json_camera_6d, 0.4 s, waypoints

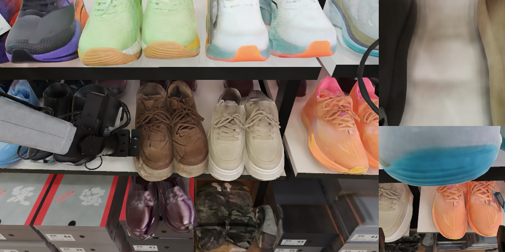R 350 -57 410, 3 -16 99, 100 2 -3, 98. L -197 44 718, 0 6 100, 100 2 0, 96. Camera 546, -2 -73 -68
{"right": {"position": [0.350, -0.057, 0.410], "rotation": [0.011, -0.987, -0.160, 0.999, 0.016, -0.028], "gripper": 0.098}, "left": {"position": [-0.197, 0.044, 0.718], "rotation": [0.020, -0.998, 0.058, 1.000, 0.020, 0.002], "gripper": 0.096}}

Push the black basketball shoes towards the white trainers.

{"right": {"position": [0.350, -0.057, 0.410], "rotation": [0.011, -0.987, -0.160, 0.999, 0.016, -0.027], "gripper": 0.098}, "left": {"position": [-0.192, 0.033, 0.725], "rotation": [-0.043, -0.999, 0.015, 0.999, -0.043, 0.008], "gripper": 0.080}}
